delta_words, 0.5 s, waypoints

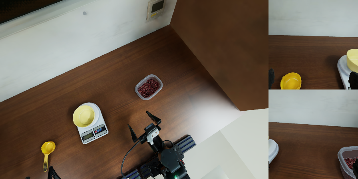R 19 547 23, -58 11 81, 81 0 58, 95. L -382 547 -196, -39 11 91, 91 -6 40, 95. Camera 737, 0 96 29, 100 0 0

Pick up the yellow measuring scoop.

L left 10 down 13 away 8 tipnear 10 cw 1 tipright 4
